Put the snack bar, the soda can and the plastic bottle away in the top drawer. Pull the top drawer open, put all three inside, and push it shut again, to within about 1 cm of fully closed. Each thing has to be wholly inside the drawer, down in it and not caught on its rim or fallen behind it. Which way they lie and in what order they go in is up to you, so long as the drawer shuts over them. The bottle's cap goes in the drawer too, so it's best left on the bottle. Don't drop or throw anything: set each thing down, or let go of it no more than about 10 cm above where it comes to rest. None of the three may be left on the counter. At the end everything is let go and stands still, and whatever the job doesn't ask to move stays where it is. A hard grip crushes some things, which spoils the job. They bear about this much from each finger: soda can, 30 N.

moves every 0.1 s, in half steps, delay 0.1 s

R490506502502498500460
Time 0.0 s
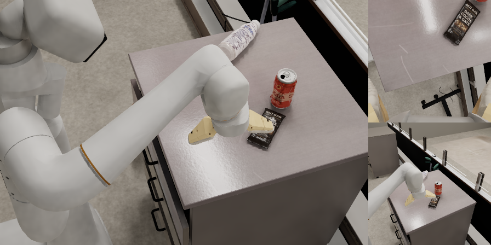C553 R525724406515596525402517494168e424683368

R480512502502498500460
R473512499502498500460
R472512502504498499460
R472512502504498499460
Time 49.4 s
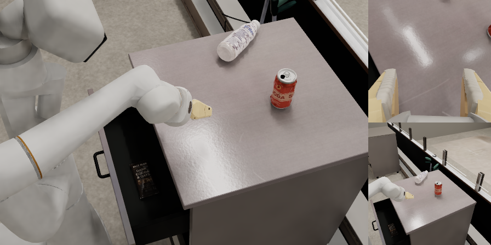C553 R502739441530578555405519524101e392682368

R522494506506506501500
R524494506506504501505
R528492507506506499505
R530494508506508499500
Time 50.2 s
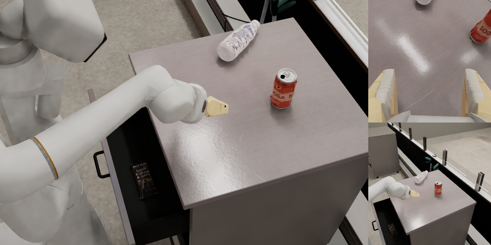C553 R512736443536573558408517535105e399681368

R522494508504504501500
R524496507504506501500
R528496507506506499500
R530494508506506499500
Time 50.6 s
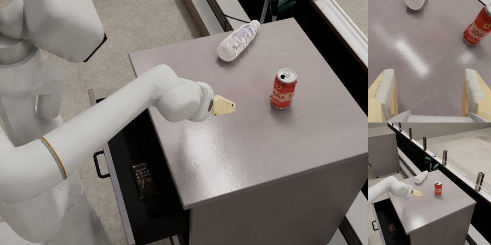C553 R517735444539571559410516540105e402681368

R530494506506508501500
R530494508506506501500
R530496508506506499500
R530496508506506499500
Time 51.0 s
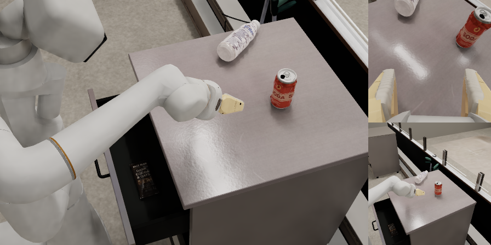C553 R523734445542568560412515545105e406681368

R522496508504506501500
R524496507506506501500
R528494509506506499500
R530496506506506499500
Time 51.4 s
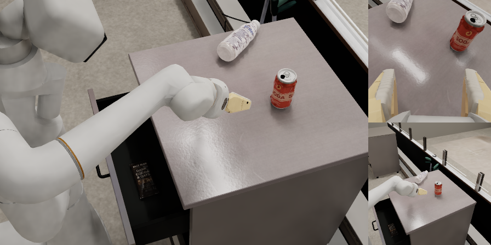C553 R528733447545566561414513549105e410682368

R530494508506506499500
R530496506506508501500
R530496508506506501500
R530496508506506499500
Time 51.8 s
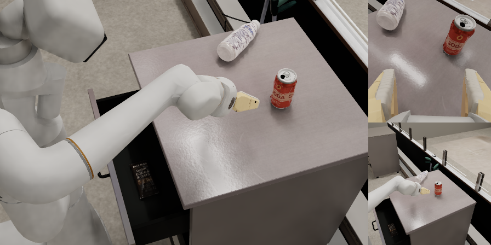C553 R534732448548563561417511554105e414682368

R524496507506506499500
R522496508506506501500
R528494507506506501500
R530494508506506499500
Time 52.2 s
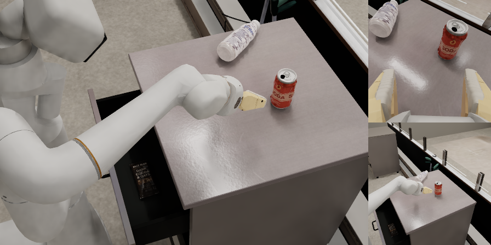C553 R539731449551560561419509558105e417682368

R530496508506506499500
R530496508506506501500
R530496508506506501500
R528496509506506499500
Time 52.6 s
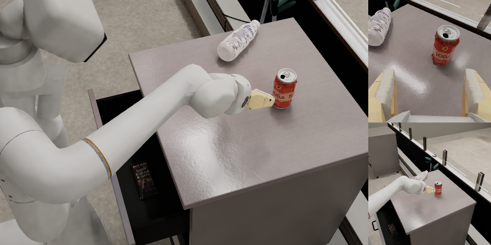C553 R545730450554558561422506563105e422683369

R524496507504506499500
R522496508504504499500
R520496508504504499500
R520498506504504501500
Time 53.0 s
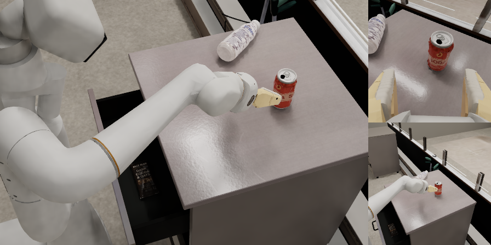C553 R549729451557556561425505566105e425683369

R518496507504504501500
R517496505504504499500
R515496505
R515498503504502499500
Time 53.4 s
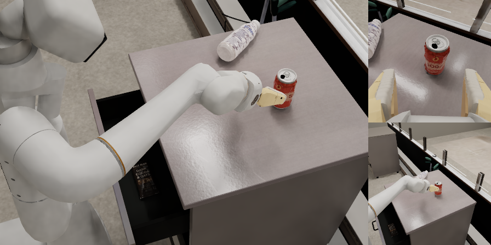C553 R553729452558554560427503568105e428684370

R513498504504504501500
R511498504
R511498504502502500500
R511498504
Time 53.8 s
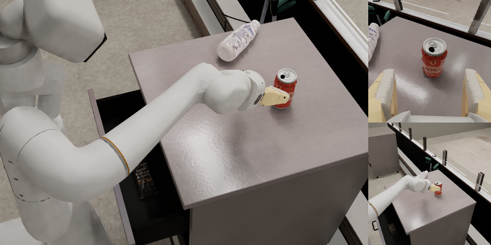C553 R555728453560553560428502569105e429684370

R511498504502502500500
R511498504
R511498504502502500500
R511498502502504500500
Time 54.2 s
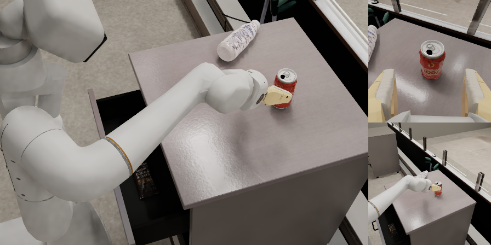C553 R557728453560552560429501570105e431684370

R511498504
R509498504502502500500
R511498504
R507498503
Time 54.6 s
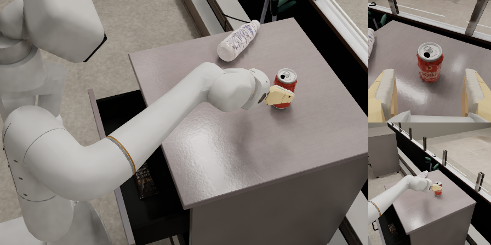C553 R559728453562552559430501572105e432684371

R504500501
hold
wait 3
R505508507
R513518512
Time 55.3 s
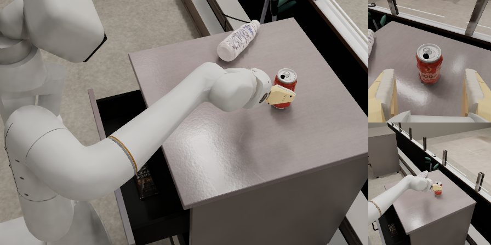C553 R559728454562551559431501572105e433684371

R513524516
R513526516
R513526516
R513528516
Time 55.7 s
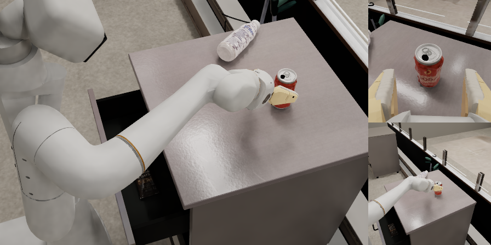C553 R562731456562551559431501572105e436685372

R513526516
R509520513
R509522513
R513524514
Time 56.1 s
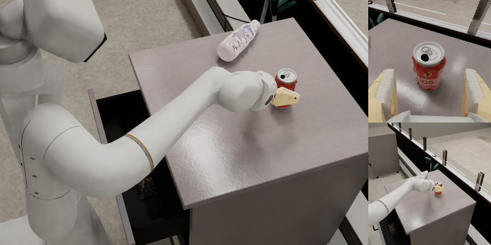C553 R565736459562551559431501572105e440686373

R513526516
R513526516
R513526516
R514528518
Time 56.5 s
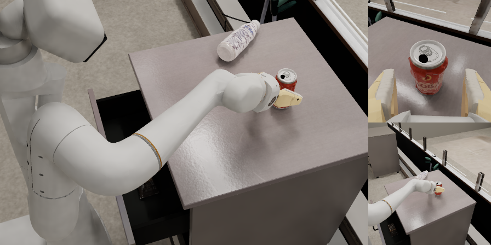C553 R568740461562551559431501572105e444687375

R512526518
R509522513
R509522513502500502494
R513524514502500502494
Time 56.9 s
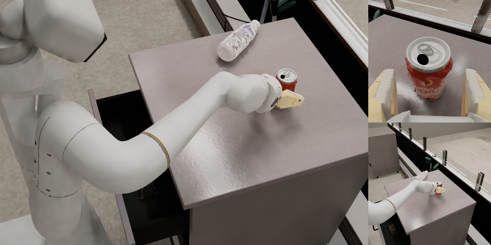C553 R570744464562551560431500572104e448687376

R513526516500500500487
R508518511500500500490
R499510506498500500487
R498502502500500500487
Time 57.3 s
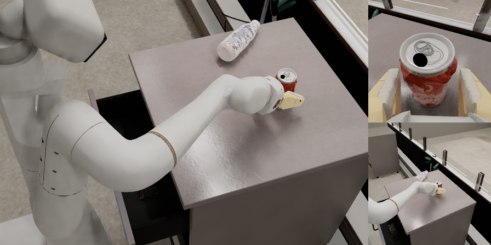C553 R572747466562551559431500572089e451688378

R498500502500498500487
R498500500500500500487
R500500498500500500487
R498500500500500500487
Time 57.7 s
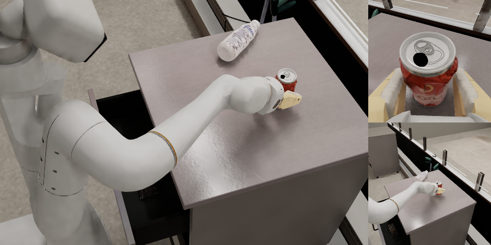C553 R572748466562551560431500572070e451688378

R500498500500500500487
R500500500500500500487
R500500500500500500487
R500500500500500500494
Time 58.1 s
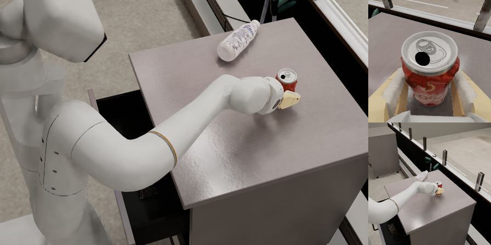C553 R572748466562551560431500572064e451688378

R500500500500500500494
R500488500500500500494
R500476500500500500504
R500466500
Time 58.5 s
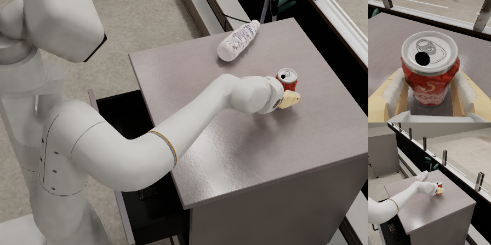C553 R572747466562551559431500572064e451688378

R493470497
R486474493
R484474489
R483474487
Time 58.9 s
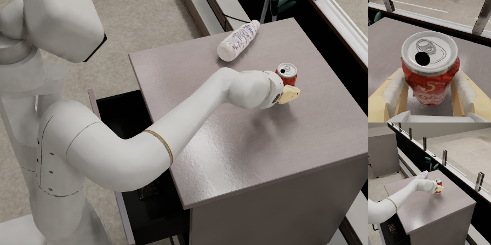C553 R570741466562551560431500572064e448687377

R483474487
R483474487
R490482492
R497490496
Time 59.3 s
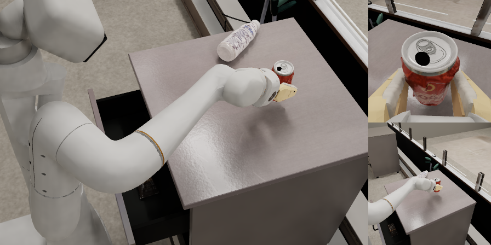C553 R567737463562551560431500572064e445686375

hold
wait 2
R488500492496498501500
R479502486490494502500
R476500482490494502500
